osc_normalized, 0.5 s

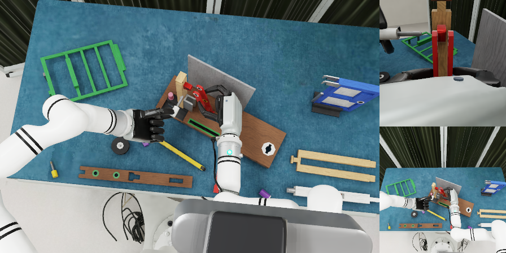R 485 9 188, 39 89 -25, 92 -40 1, 24, tips -9 79 132, -8 126 138, -15 90 84, -33 89 79, -52 94 76. L 424 78 225, 39 -92 0, 0 0 -100, 14, tips -7 74 133, -5 113 140, 6 84 87, 23 85 82, 42 91 79. Camera 202 15 1118, 21 2 -98, 10 -99 0

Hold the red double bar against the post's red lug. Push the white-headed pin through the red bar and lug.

[-0.003, 0.020, -0.029, -0.016, 0.009, 0.000, 1.00, 0.000, 0.000, 0.000, 0.000, 0.000, 0.000, 0.000, 0.000, 0.000, 0.000, 0.000, 0.000, 0.000, 0.000, 0.000, -0.002, -0.003, 0.001, 0.002, -0.001, -0.006, 1.00, 0.000, 0.000, 0.000, 0.000, 0.000, 0.000, 0.000, 0.000, 0.000, 0.000, 0.000, 0.000, 0.000, 0.000, 0.000]
